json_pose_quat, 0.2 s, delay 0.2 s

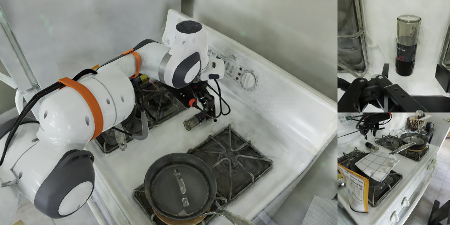R 800 125 104, 21 -2 -98, 8 100 -1, 70. Camera 288 -301 791, 44 51 -74, 76 -65 0
{"arm": {"position": [0.800, 0.125, 0.104], "rotation": [0.104, 0.040, 0.994, -0.008], "gripper": 0.070}}

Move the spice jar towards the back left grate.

{"arm": {"position": [0.805, 0.124, 0.080], "rotation": [0.104, 0.041, 0.994, -0.009], "gripper": 0.069}}
